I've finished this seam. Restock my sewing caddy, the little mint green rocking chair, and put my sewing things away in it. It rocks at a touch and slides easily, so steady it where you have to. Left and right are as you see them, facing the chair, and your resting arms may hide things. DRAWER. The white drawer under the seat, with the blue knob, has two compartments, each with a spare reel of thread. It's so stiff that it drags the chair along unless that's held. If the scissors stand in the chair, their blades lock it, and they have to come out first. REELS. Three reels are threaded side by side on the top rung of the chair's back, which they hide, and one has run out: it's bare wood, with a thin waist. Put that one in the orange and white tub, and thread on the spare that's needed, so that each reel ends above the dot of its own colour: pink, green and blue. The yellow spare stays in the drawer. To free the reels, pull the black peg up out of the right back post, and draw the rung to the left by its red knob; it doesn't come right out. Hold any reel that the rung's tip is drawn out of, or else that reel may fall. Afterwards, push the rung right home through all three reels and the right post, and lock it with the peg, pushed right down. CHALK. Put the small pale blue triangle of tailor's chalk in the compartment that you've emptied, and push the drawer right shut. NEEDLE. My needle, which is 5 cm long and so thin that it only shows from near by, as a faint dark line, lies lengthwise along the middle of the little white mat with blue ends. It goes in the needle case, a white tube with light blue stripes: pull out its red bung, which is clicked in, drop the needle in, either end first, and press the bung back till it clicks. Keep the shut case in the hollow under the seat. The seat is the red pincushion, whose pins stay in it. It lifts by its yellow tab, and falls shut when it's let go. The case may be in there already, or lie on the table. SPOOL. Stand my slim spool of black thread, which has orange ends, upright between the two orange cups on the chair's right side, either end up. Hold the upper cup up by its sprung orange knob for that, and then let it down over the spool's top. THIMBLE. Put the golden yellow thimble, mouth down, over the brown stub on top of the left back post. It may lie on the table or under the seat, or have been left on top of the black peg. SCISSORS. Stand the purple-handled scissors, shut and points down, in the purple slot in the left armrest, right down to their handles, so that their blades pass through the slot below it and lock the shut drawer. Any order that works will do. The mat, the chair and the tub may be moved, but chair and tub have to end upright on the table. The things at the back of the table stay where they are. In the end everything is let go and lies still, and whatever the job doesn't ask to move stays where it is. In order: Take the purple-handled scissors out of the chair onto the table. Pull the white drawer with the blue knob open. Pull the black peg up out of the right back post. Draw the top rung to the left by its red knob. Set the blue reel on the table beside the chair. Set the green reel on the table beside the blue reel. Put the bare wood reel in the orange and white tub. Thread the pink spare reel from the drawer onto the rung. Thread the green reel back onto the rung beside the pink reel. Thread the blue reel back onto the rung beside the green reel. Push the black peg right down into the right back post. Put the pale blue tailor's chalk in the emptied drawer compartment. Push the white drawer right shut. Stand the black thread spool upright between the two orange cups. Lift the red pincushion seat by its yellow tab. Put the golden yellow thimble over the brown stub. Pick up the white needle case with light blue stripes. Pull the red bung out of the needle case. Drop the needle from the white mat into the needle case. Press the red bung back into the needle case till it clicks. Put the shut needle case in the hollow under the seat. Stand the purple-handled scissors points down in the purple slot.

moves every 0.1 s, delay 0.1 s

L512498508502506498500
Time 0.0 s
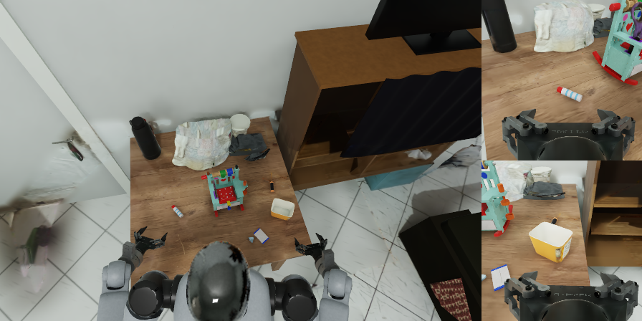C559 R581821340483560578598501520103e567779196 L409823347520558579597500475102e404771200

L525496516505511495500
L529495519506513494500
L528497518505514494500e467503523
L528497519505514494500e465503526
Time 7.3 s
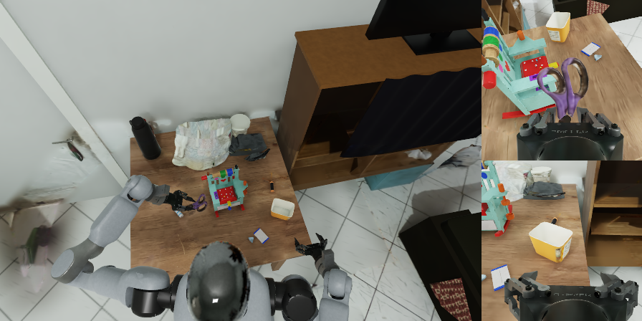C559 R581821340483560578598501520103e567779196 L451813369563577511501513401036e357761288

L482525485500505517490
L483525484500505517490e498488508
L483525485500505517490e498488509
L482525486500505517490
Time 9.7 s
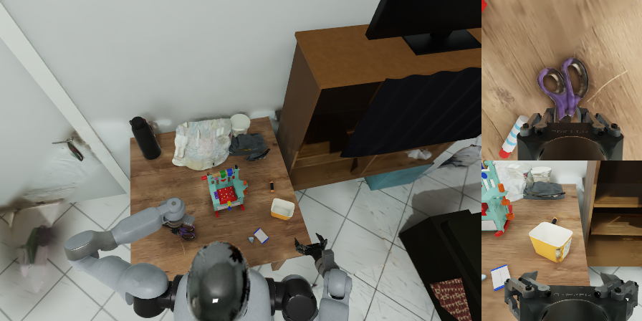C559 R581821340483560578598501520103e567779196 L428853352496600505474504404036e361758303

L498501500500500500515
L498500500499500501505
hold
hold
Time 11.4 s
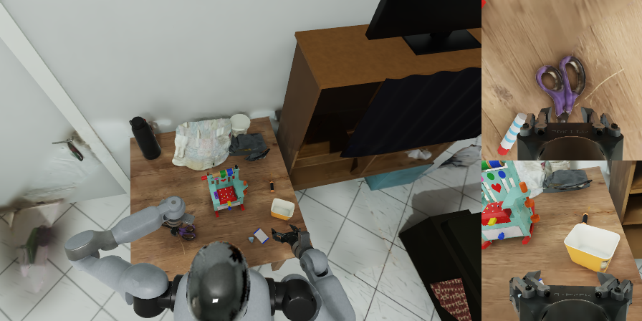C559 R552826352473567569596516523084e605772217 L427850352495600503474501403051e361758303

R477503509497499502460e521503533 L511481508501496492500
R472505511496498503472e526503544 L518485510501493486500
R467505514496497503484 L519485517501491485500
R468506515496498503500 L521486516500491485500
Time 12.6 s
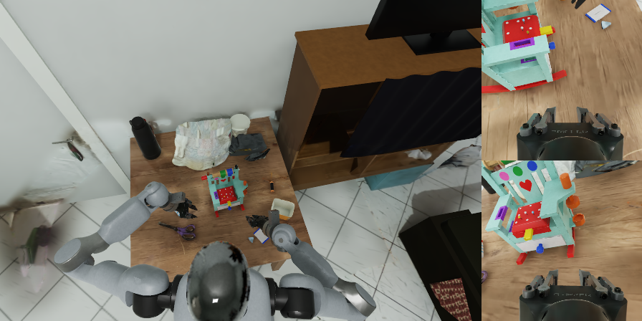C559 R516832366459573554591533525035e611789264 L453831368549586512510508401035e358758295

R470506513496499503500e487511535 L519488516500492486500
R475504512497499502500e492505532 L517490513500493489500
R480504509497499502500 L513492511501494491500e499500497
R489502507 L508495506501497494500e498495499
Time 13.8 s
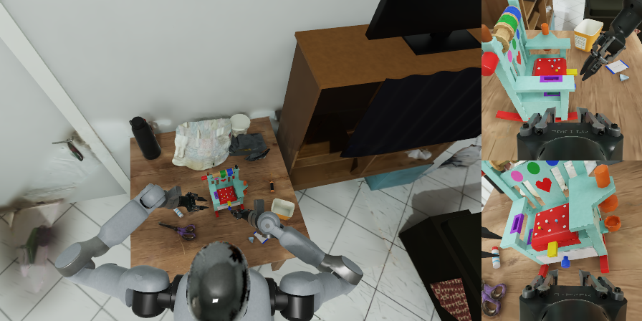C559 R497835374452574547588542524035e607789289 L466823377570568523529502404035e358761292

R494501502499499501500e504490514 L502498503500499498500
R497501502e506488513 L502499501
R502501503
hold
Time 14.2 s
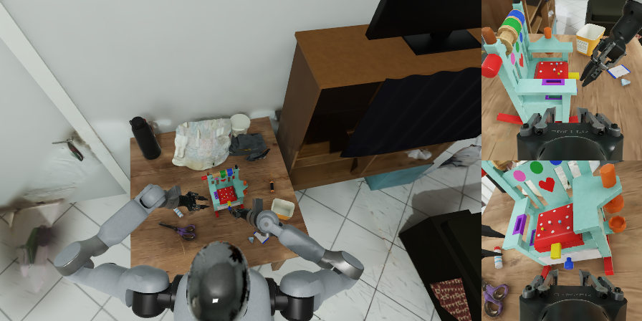C559 R496835374451574546587542525035e608787292 L467822378571566524530502405035e358759292

hold
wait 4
R497505503 L506505502
R494509506 L511509503
R494510507 L511511503
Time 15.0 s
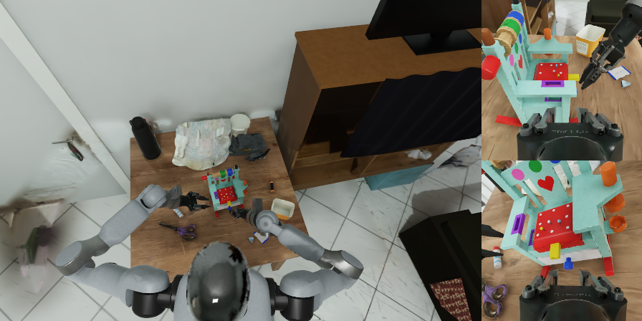C559 R495836375451574546587542525035e608787293 L468823378572566524530502405035e358760293

R496505505e502490514 L504506503
R497504504e505487516 L503505503
R499505504 L503506503
R498506503 L504506502e501497505
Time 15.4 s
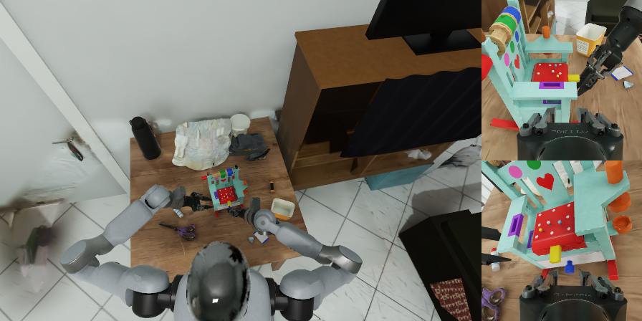C559 R493838377451574546587543525035e608785297 L472826379572566524530501405035e360763294

R498505503 L503505502e500495505
R498504503e501493510 L502504503
R498504503e502491512 L503504502
R499504503 L503504502
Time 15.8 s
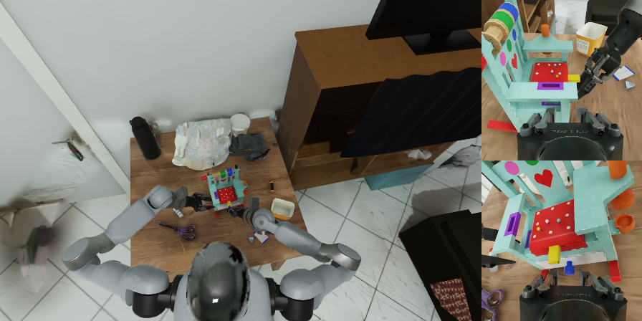C559 R492840378451574546587543524035e607784299 L474828379572566524530501405035e360763296

R499503502 L501504502
R499501501500500499466 L499502502500499500464
R500500501500500499466 L499501502500499500464
R500500500500500500477 L499500501500500500476
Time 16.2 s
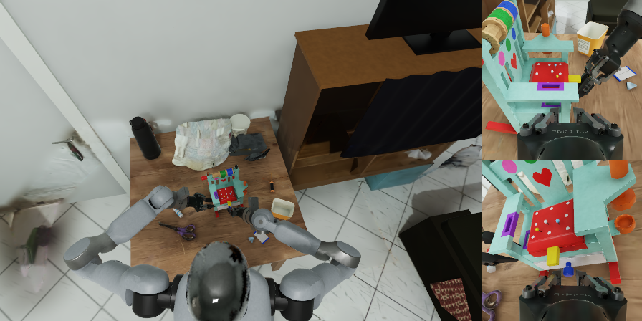C559 R492841379451574546587542524021e607783301 L475829380572566524531501405020e361764297

R500500500500500500483 L499500500500500500485e498495501
R500500500500500500483 L499500500500500500485
R500500500500500500483 L499500500500500500485
hold
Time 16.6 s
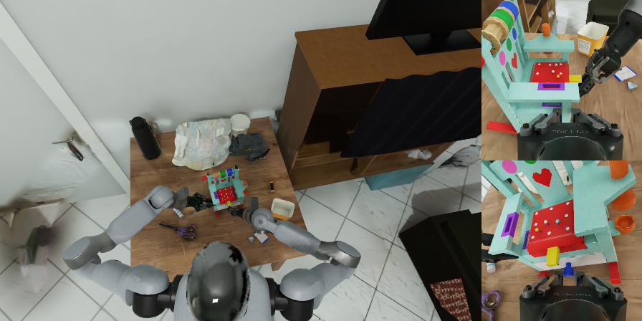C559 R492841379451574546587542524019e607783301 L475829380572565524531501405016e361763297

hold
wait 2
R503500490
R506500479
R508500472
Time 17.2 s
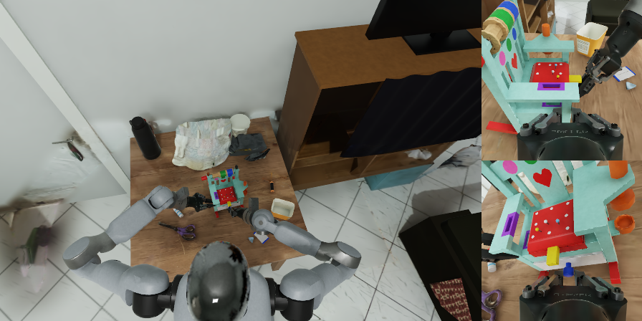C559 R492841377451574546587542524019e608783300 L475829379572565523530501405016e361763297

R507501470 L498501504
R507501473 L498501504
R506501476 L498501503
R505501480 L498501503
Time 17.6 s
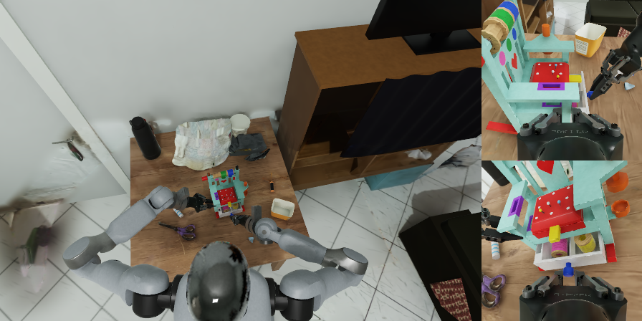C559 R495841369451574546587542524019e612781294 L475829379572565523530500405016e361763297

R503501487 L498501503
R502502489 L498501503
R503502488 L498501503
R503502488 L498501503
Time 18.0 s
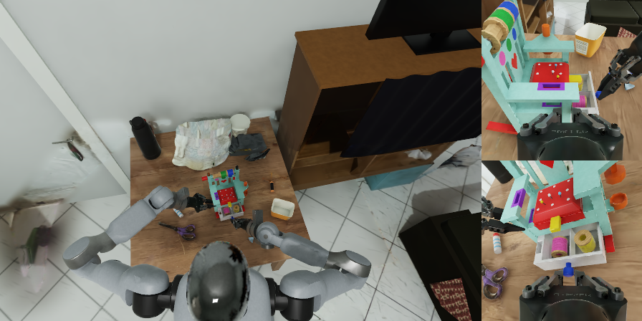C559 R496841364451574547587542524019e614780291 L475829379572565523530501405016e361763297

R502502489 L498501503
R502502490 L498501503
R502502490 L498501503
R502502489 L498501503
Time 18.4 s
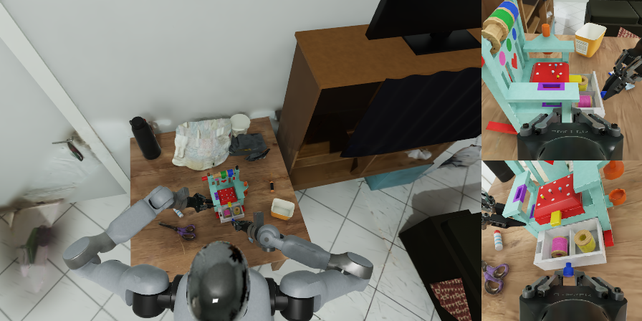C559 R497841361451574547587542524019e615779290 L475829379572565523530501405016e361763297

R502502490 L498501503
R501502493 L498501503
R501502495 L498501503
R501502496 L498501503
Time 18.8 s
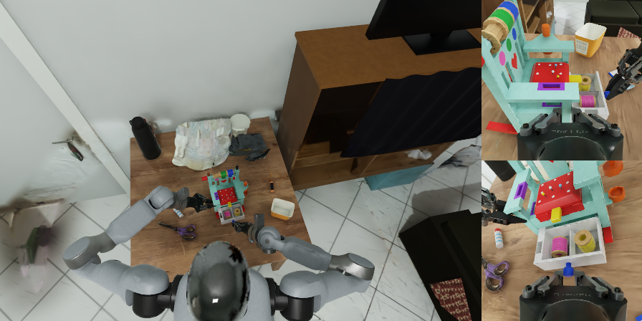C559 R497841359451574547587542524019e616778289 L475829379572565523530501405016e361763297

R501502496 L498501503
R500502496 L498501503
R500502496 L498501503
R501502496 L498501503
R500502496 L498501503
R500502496500500500519 L498501503501499501520
R500502496500500500519 L498501503501499501520
R500502497499500500516 L499500502501500501517
R500498501500500500505 L501500499500501500505
R500498502 L502500498
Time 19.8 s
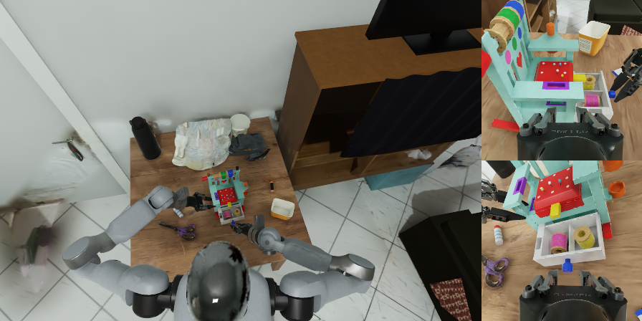C559 R498842358451575546587542524035e617778288 L474829381571566525531502405034e361763297

R500498502 L502500498
R500498502 L502500497
R505485503 L502500498
R511471503 L502500498
R512470504
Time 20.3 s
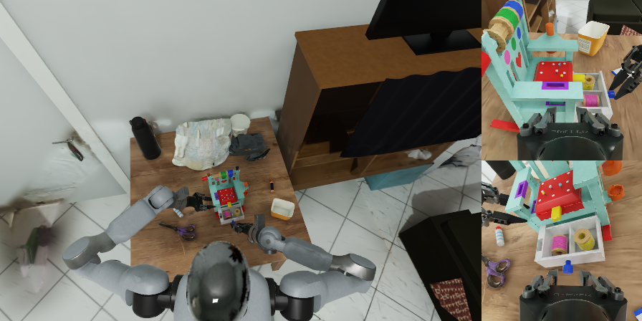C559 R498840358451575545587542524036e617777288 L474829380571566525531502405034e361763297

R506471510502493499500
R501471515502486497500
R503477519502490497500
R502478520502490497500 Le498493503
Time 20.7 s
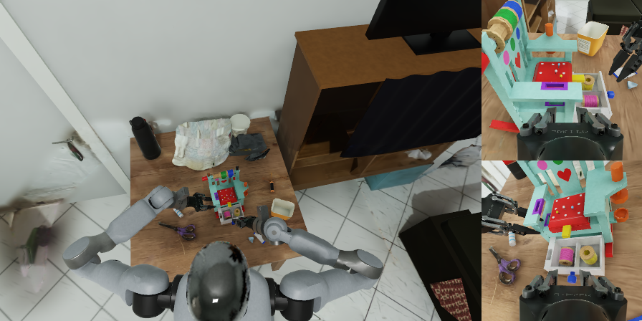C559 R501827362448575541585540535036e620770292 L475829380571566524531502405034e361763298

R499475519501486497500 Le498492503
R500477521502490498500e501476525 L498500501
R501478522502490497500e505451535
R501477520501485495500
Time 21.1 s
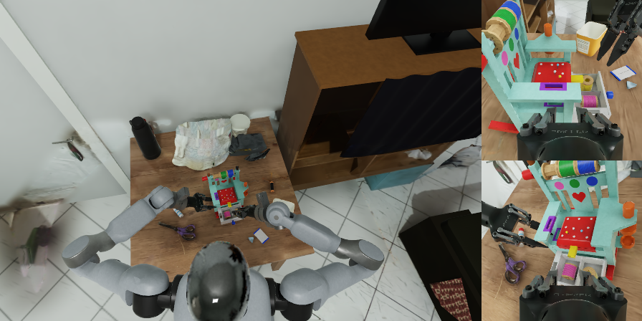C559 R499818368444576532578537550036e620762300 L475829380572566524530502405034e360761298

R505479522502489496500
R506480522502490496500
R502478519501486495500
R505480522503489495500e486434524 Le498492503
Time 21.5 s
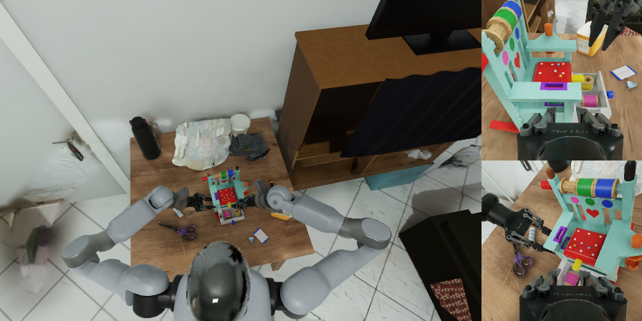C559 R498808374441578522568534565036e619737314 L475829380571566524530502405034e360760298

R506478525503488495500 L489487496e491482495
R503475523501484495500 L477475491499500499500
R503466533503483494500e461431522 L479468496506497502500
R505467533503483494500e459442519 L486468502513495506500
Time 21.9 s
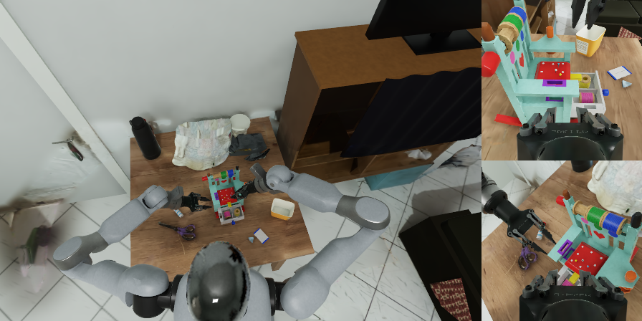C559 R497799380440579512556530577036e612714322 L470825378572566524531501405034e357755295

R505467533503483494500 L494467498514495507500
R503467533503484494500 L494468499514495508500
R501467533502484495500 L495468499515495507500
R500468532502483496500e450472518 L494467500515495507500
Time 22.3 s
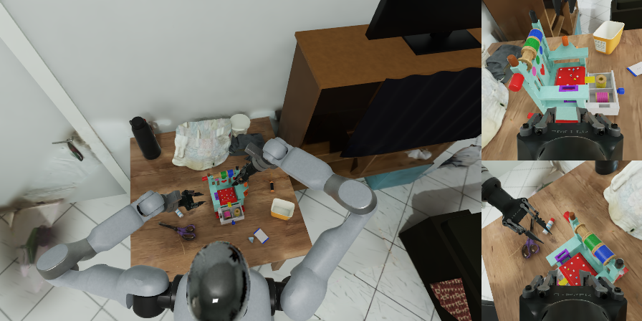C559 R497784391446584496531524592036e594696331 L462811381559566546539526412034e352744287

R501480532504483497500e454480516 L494470502514494508500
R504492530507484497500 L495472505515494508500
R504503524507485499500 L499478510513500507505
R503509520508484501500 L500485515510504508505
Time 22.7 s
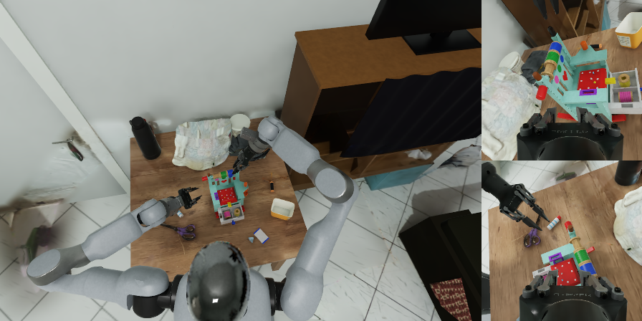C559 R496777402451586489507517598036e578690337 L458799385547561564542548423035e351740283

R502515519508484502500 L500492526508506509500
R502516517507485502500 L501496528507507509500
R501511511504491501500 L500500520504504505500
R501510509503493501500 L502503515502502503500
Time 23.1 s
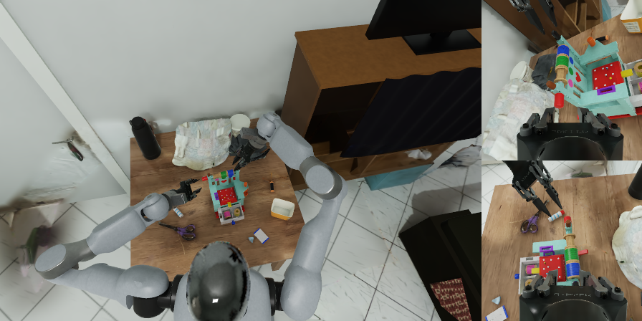C559 R497781408452586487484506599036e573695342 L458796394545559567528562427038e353744289

R502511509504492502500e499516507 L505506514502503503500
R503513508504493501500e500517507 L505506514502503502500
R501507505502496501500 L503504508
R502505503 L503504505
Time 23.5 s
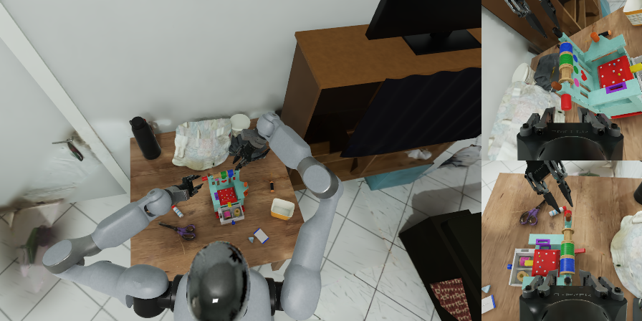C559 R498785411452587486474501597036e573700344 L459798400545559567523565428038e354748293

R503507502 L505505504
R504509502 L505505503
R505508502 L504504503
R505508502 L503504503
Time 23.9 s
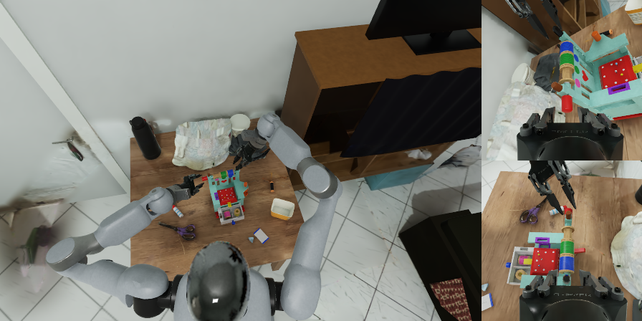C559 R498787412452586486473500596036e572701345 L460799401545559567523565428038e355749295

R505508502 L503505503e501497506
R505508502 L504504503e501496506
R504507502 L504503502
R503504502500501500465 L503502501500500500461
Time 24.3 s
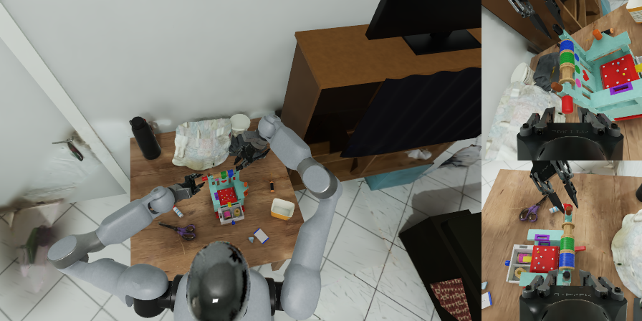C559 R499789412451586486473500596036e573703345 L461801403545559567523565428038e356749297

R503503501499501500465 L501501500500500500461
R503502501499501500476 L501500500500500500473
R502502501500501500489 L502499500500500500481
R502502501500500500489 L501499500500500500481
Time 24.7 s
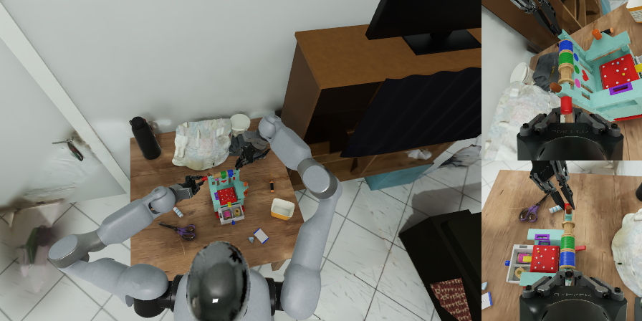C559 R499790412451586486473501596013e573703345 L461801403545559567523565428019e356749297

R502502501500500500489 L501499500500501499481
R502502501
R501502501
R501502500
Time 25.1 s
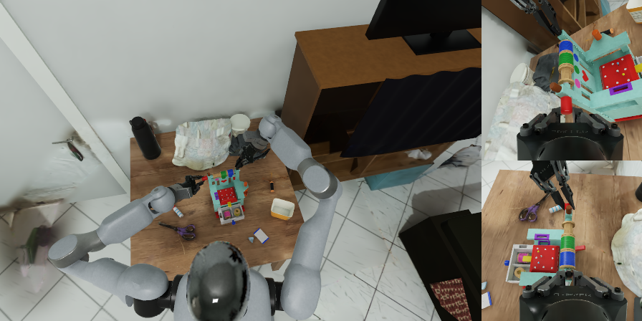C559 R499790412451586486473501596013e573703345 L461801403545559567523565428019e356749297

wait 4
R501496500
R501490500
R501485500
R500481501
R499486501 L492500498
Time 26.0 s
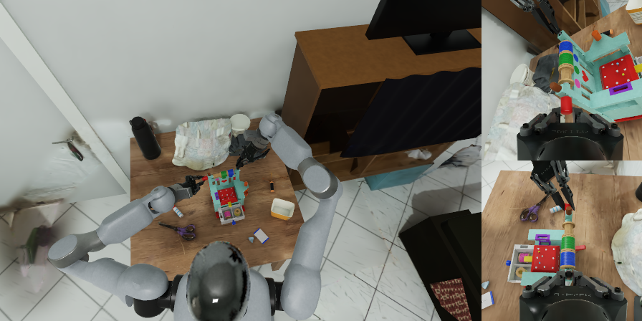C559 R500788412451586485473501596013e573702345 L462801403546558567523565427019e356749297

R498491501 L484500496
R498495501 L481500495
R498496501 L484500496
R498495501 L488500498
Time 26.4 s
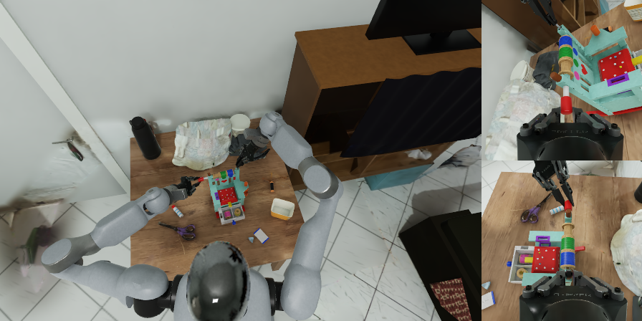C559 R500786412451586486473501596013e573701345 L457801402546559567523565427019e354746293

R499500501 L494500499
R499504501 L498500500
R499507500
R499506500
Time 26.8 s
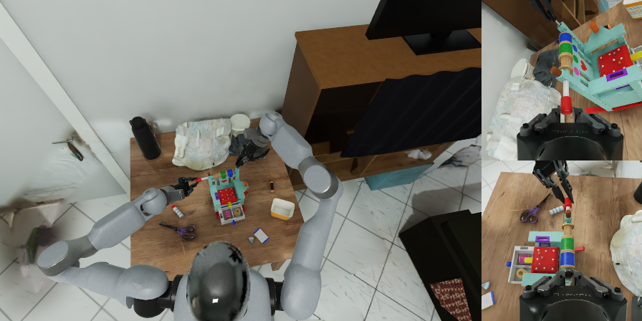C559 R500786413451586486473501596013e573701345 L454801401546559567523564427019e353744290

R500507500
R500508499
R500509499
R500509499
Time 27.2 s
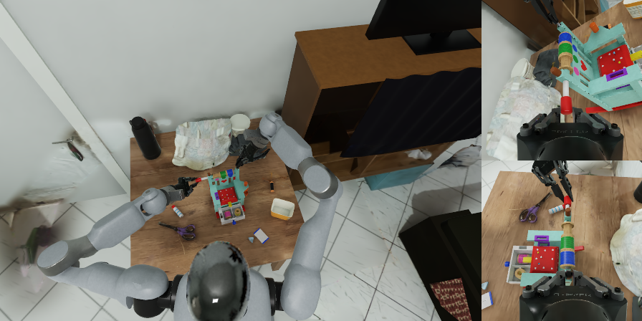C559 R500788413451586486473501596013e573702345 L454801401546559567523565427019e353744290

R500507499
R500505499 Le500495502
R500503499 Le500495502
R500503499
